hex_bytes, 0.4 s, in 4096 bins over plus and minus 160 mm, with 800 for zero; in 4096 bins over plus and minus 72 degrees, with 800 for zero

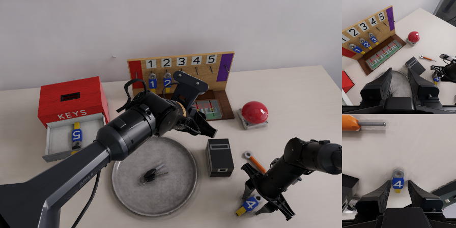R 233 681 209, -28 94 -19, 54 -1 -84, 44. L 54 483 362, 37 77 52, 82 -1 -57, 40. Camera 698, 0 79 61, 100 0 0

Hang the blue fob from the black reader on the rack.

8007FE7FA8008008008F1800800800800800800965
